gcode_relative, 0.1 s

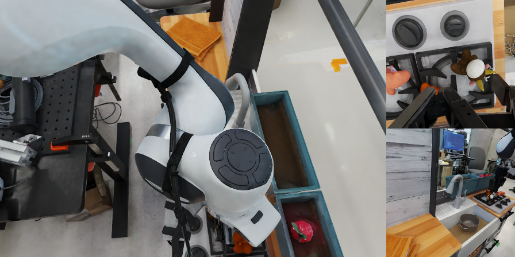R 652 -285 107, 1 -1 -100, 10 100 -1, 50. Camera 589 -370 701, 2 45 -89, 100 -6 -1

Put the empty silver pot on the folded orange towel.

G91 G1 X-3.0 Y15.0 Z-0.6 A-0.1 B-0.1 C-3.6 S49.6
